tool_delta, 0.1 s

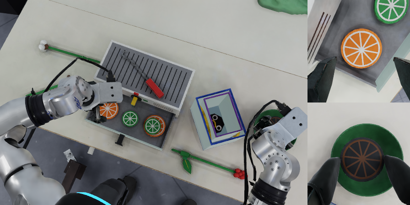R 319 744 136, 47 77 44, 66 2 -75, 55. L -140 773 199, 25 97 1, 13 -3 -99, 71. Camera 827, 0 96 26, 100 0 0

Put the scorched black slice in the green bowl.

R499505506496500503494 L501497497502500500501
